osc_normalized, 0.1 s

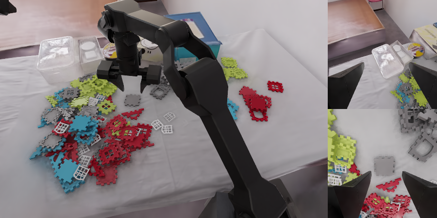R 333 8 54, 1 3 -100, 4 -100 -3, 57. L 353 345 278, 76 2 -65, 1 -100 -1, 86. Camera -97 -156 501, 63 9 -77, 15 -99 1

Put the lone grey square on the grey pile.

[-0.001, 0.002, -0.012, 0.000, 0.000, 0.000, -0.37, 0.000, 0.000, 0.000, 0.000, 0.000, 0.000, -1.00]
